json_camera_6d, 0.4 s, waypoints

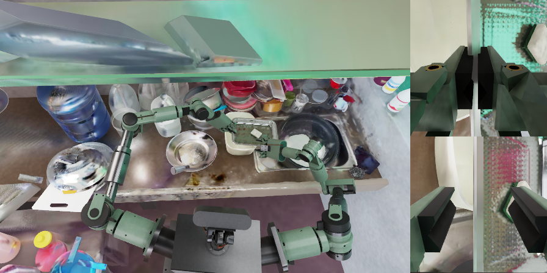R 285 46 1323, -38 -11 92, 7 -99 -9, 45. L 157 -30 1382, 60 37 71, 80 -30 -52, 3. Camera 1449, 2 -52 -85
{"right": {"position": [0.285, 0.046, 1.323], "rotation": [-0.920, -0.031, -0.390, 0.072, -0.993, -0.090], "gripper": 0.045}, "left": {"position": [0.157, -0.030, 1.382], "rotation": [-0.017, -0.880, 0.476, 0.798, -0.299, -0.524], "gripper": 0.003}}

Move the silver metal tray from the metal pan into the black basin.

{"right": {"position": [0.282, 0.046, 1.330], "rotation": [-0.917, -0.024, -0.399, 0.068, -0.993, -0.096], "gripper": 0.046}, "left": {"position": [0.157, -0.027, 1.382], "rotation": [-0.006, -0.881, 0.473, 0.799, -0.288, -0.528], "gripper": 0.000}}
